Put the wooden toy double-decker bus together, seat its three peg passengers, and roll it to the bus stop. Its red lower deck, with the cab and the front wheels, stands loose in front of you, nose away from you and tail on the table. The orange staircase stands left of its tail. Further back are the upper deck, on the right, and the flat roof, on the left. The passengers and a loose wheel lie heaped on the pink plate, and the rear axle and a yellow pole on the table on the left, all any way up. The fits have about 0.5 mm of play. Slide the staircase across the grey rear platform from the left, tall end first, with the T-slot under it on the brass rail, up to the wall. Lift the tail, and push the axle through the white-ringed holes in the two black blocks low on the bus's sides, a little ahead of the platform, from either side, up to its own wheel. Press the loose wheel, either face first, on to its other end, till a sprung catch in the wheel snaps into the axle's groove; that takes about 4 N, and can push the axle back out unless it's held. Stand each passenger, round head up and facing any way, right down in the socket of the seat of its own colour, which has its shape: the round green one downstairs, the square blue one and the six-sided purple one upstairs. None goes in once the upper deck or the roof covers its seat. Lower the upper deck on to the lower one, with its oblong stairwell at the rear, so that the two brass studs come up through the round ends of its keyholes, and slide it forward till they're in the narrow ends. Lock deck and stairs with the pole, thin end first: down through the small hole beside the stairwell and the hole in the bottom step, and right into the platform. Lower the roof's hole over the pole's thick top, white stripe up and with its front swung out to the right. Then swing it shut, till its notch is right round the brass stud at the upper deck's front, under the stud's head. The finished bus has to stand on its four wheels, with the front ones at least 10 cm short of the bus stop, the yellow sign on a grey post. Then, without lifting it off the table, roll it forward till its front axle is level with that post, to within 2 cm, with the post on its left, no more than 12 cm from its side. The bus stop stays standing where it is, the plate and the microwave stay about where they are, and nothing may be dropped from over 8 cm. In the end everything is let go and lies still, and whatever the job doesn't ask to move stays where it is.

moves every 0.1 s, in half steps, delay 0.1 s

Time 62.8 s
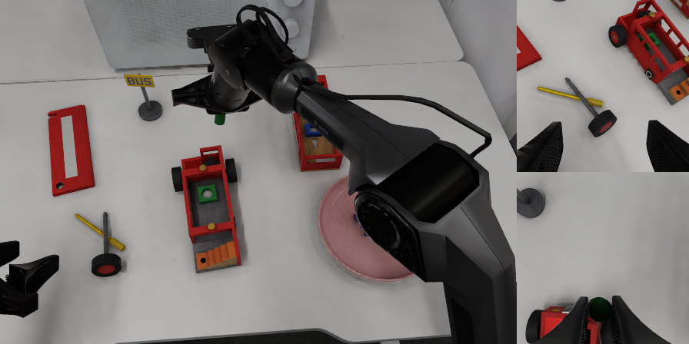C557 R487633368480589541597511523016 L431628302535567566593486465059

R476464415493502514500
R476468417493502514500
R477492425495500512500
R481512431497500512500
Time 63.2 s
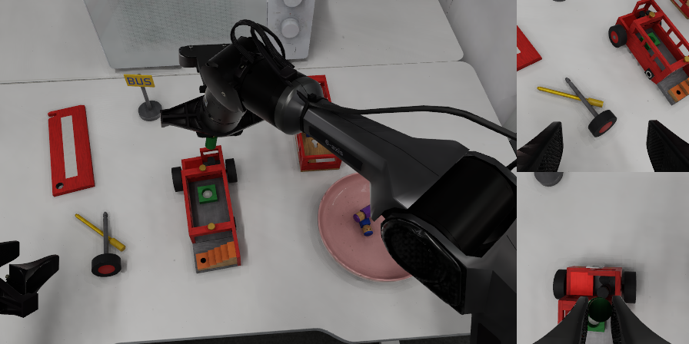C557 R484631354478591536597515521016 L431628302535567566593486465059

R483522443497500512500
R485534469502500510500
R484536489504500508500
R484534501506500508500
